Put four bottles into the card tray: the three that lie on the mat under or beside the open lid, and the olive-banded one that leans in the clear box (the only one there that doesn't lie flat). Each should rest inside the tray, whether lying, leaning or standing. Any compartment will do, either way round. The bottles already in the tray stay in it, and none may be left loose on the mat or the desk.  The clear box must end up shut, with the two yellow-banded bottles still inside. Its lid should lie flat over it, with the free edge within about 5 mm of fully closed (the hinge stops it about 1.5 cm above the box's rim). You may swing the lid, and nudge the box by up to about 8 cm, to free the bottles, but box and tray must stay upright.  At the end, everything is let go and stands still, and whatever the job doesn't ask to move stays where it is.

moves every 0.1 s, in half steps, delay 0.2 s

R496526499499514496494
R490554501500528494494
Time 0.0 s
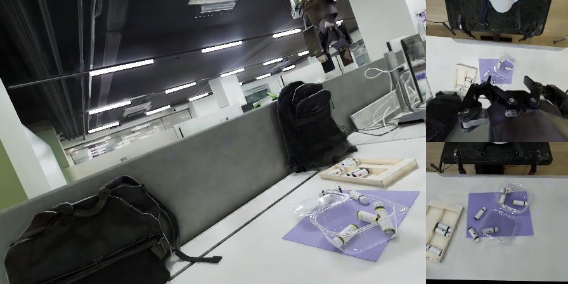C503 R582496387501600497417500444088e643413287

R485580500499540490490
R482598501501548487495
R488574501500536492495
R486574504502538491494
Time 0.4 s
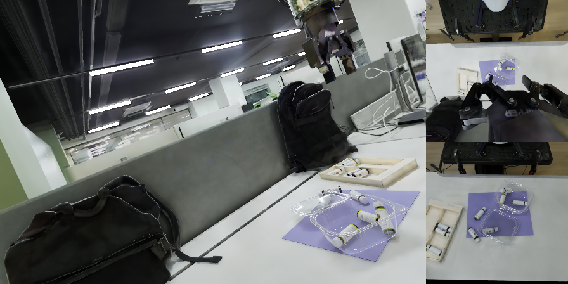C503 R580505386504600497410503457077e641413290

R487574505502542491494
R488556503502534493494
R488566501502538491494
R486576502504542491494
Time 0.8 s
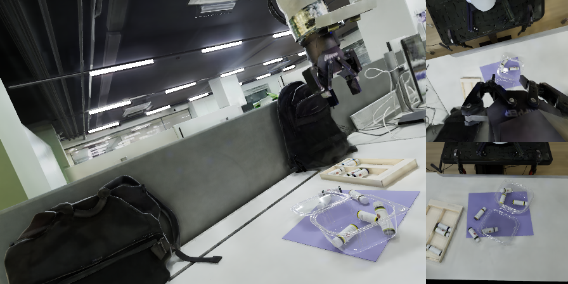C503 R578516386508600496404507474071e636411294

R490560503502534493495
R488570503504536491495
R489576505503542489494
R491558504504532491494
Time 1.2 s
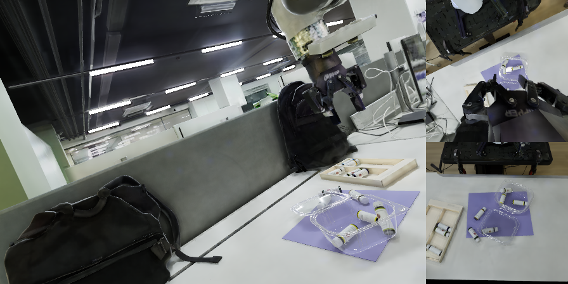C503 R576525386511599495401511491064e631410300

R491568504505534488493
R489576507507540488494
R493560506506532490495
R491570504505536488494
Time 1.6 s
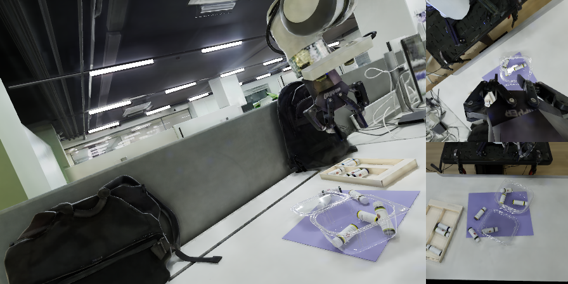C503 R574535386514599494402515510053e626409306

R491578506505540488494
R492560508506532490495
R489568507505534488494
R486576508507538488494
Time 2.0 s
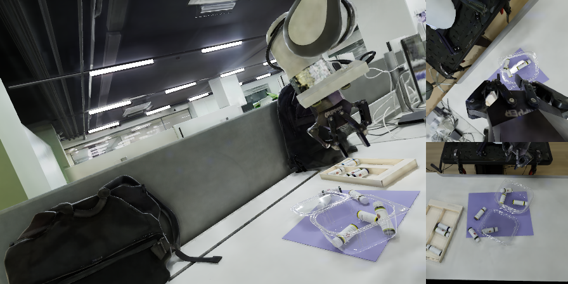C503 R573545385518598493406519528047e621410315

R486558510506530490495
R484570508506528490495
R486574510504528493495
R488578509506528492500
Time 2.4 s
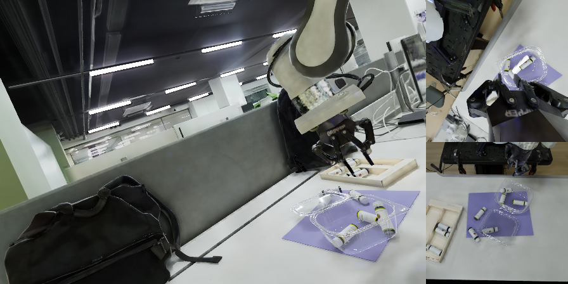C503 R572555385522597493413523543040e617412324

R490564509502522493500
R492556508503514495500
R494548510501510498500
R499542511501508498500
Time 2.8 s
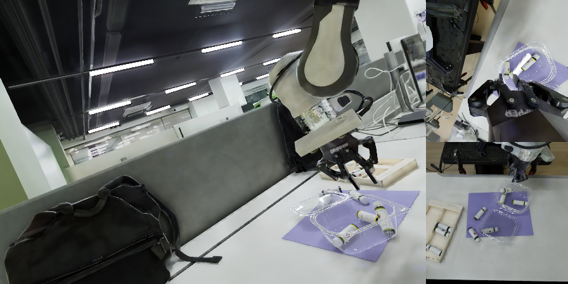C503 R571565385524597492419525553035e613414333

R501536510501506498500
R501530512
R499526511
R499524511
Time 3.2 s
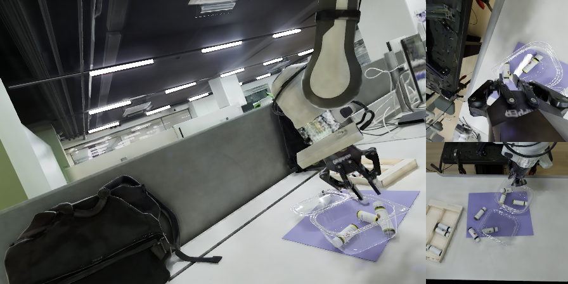C503 R571570385525597491420525555035e611417339

R500522508504502499500
R500522508
R500518508
R500512506
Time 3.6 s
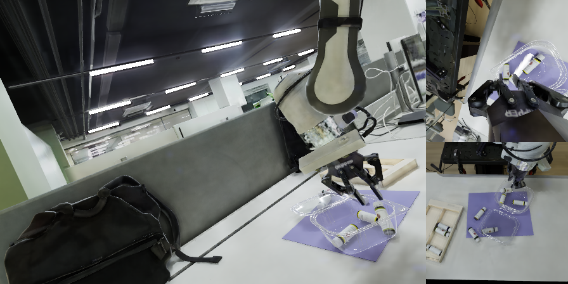C503 R571574385525597491421525555035e610418342

R498506507
R498502507
R498500509
R498500509
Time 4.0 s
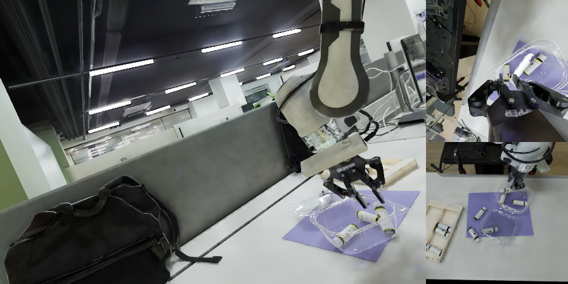C503 R571575385525597491421525556035e610419343

R498500507
R499502504
R499502502
hold
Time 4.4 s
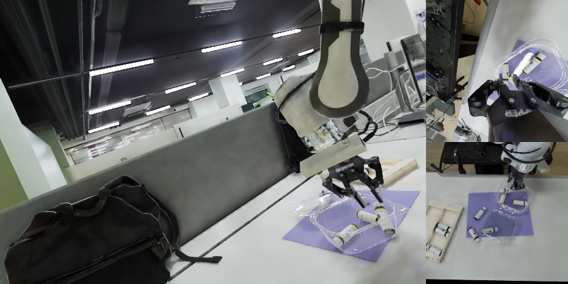C503 R571575386525597493421525556035e609419343

hold
hold
hold
hold
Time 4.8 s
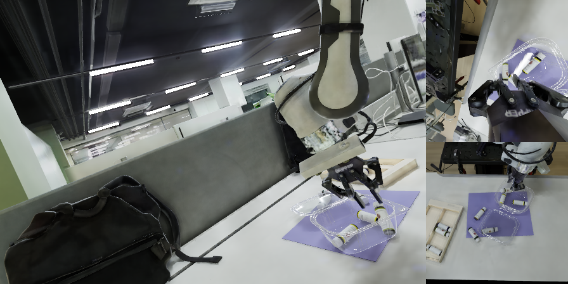C503 R571576386525597493421525556035e609419343

R495496497509500487500
R491494496519496477500
R484494494524494467500
R479492491527494462500
R486502495529494461500
R495512503529496461500
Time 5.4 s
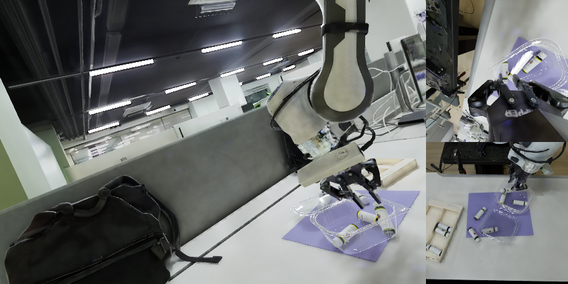C503 R570575386535594502422528557035e606420343

R515536511520498472500
R531556515510500483500
R540564519502502491500
R544564517
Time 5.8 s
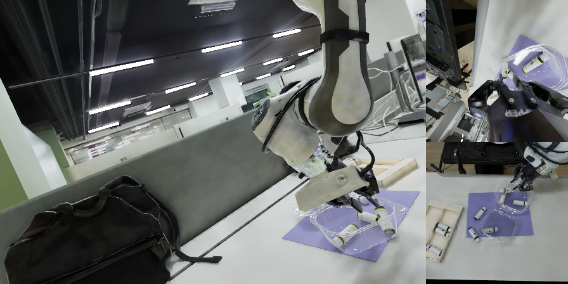C503 R569578385550585517426532559035e598424344

R530554513
R520544507
R511530503
R504520501
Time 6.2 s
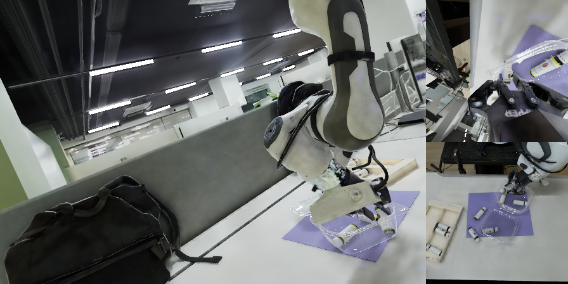C503 R575586388553583516427534560035e594429349

R501510498
R499506496
R499504496
R499504496
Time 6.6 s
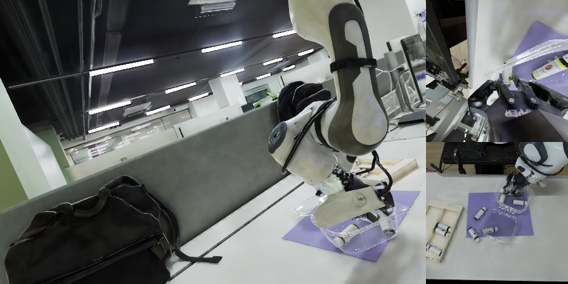C503 R576588388553583516427534560035e593430350

R499504496
R501504496
R501502498499500502465
R501500498498500501465
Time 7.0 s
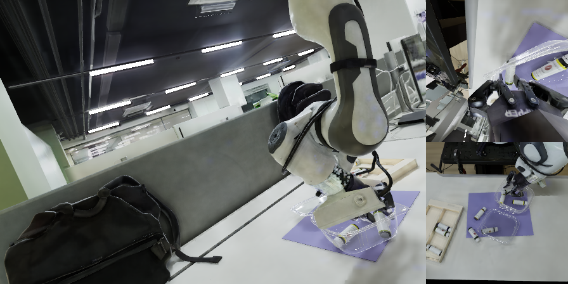C503 R576589388552584516427534560035e593430351

R504500499498500501467
R504500499500500500477
R503498497500498500477
R501498498500498500478
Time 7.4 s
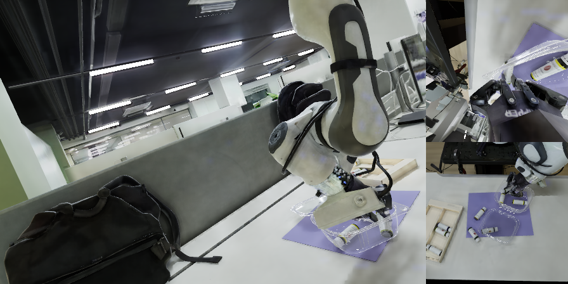C503 R576589388552584516427534560022e593430351

hold
hold
hold
hold
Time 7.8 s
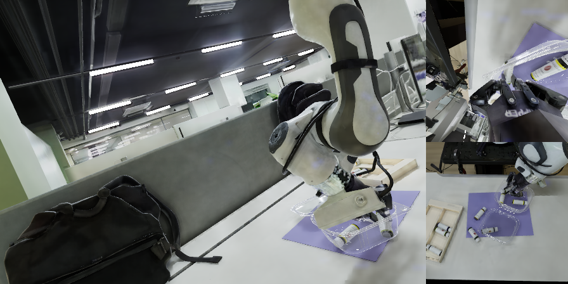C503 R576589388552584516427534559022e594429350

R497476495
R490452492
R483414492494496502490
R481380490488492503490
R497358511481484507490
R514350529476478510490
R538386550476476510490
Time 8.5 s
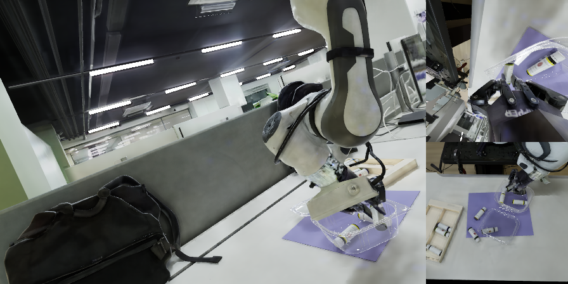C503 R572579388549586514424534555022e599425345

R554426564477478508490
R559466567479480507490
R541490547483486506490
R534502551484488508490
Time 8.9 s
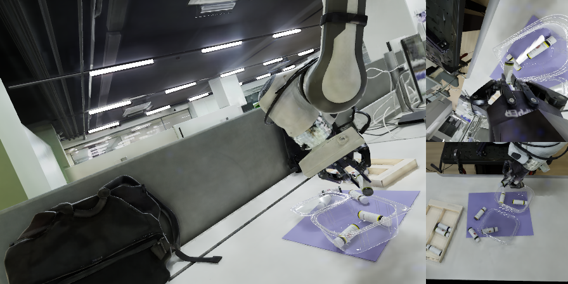C503 R578565398543589511416535542022e609417339

R531504556484486508490
R533506570482484511490
R524506560486488508490
R524508568486488508490
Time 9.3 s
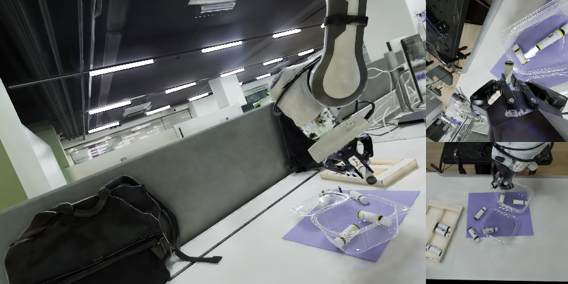C503 R586565406540591508412535533022e612417341

R525510572484486510490
R528510584482484511490
R523508571486488510490
R524510576486488510490
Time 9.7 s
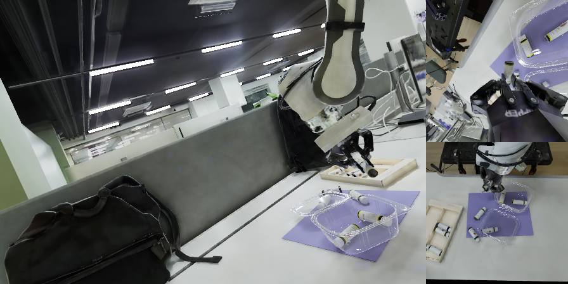C503 R591565414536593505409534525022e614418344

R525512578486486510490
R529512586484484510490
R521512573488488509490
R522514577488488509490
